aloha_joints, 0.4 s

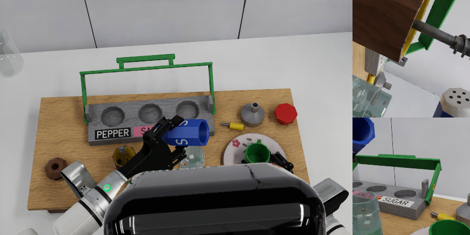R joints -27 120 -106 -72 -46 -35 44, 338 -163 128, 85 42 -32, 44 -90 1, 50. L joints 4 -111 128 78 19 34 -148, 350 2 254, 67 -75 -2, 36 30 88, 48. Camera -26 35 971, 50 -4 -87, -7 -100 0
[0.064, -1.944, 2.233, 1.359, 0.324, 0.588, -2.578, 0.79, -0.469, 2.100, -1.853, -1.249, -0.799, -0.618, 0.759, 0.82]

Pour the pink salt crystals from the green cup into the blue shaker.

[-0.156, -1.925, 2.327, 1.036, 0.027, 0.936, -3.177, 0.06, -0.462, 2.081, -1.887, -1.248, -0.736, -0.599, 0.721, 0.15]
